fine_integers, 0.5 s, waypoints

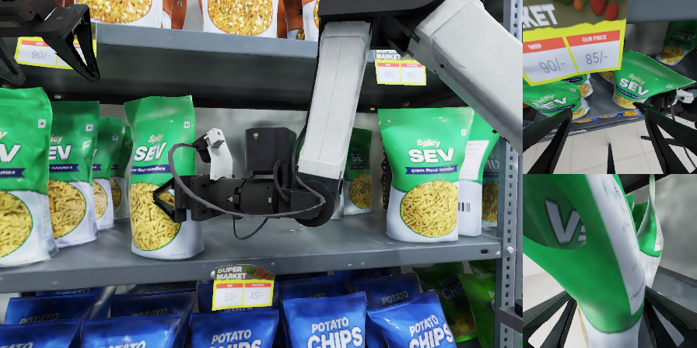R 292 144 109, 55 83 -1, 83 -55 0, 82. L 199 277 277, 83 -15 -54, -18 -98 0, 97. Camera -150 64 156, 99 -16 -3, -16 -99 0
29173,14409,10883,-16322,-8743,-16236,8167,19860,27730,27661,26750,-2387,14585,9736

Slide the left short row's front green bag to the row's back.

33216,8085,11665,-18372,-6437,-18412,7593,19857,27722,27663,26735,-2397,14591,9820
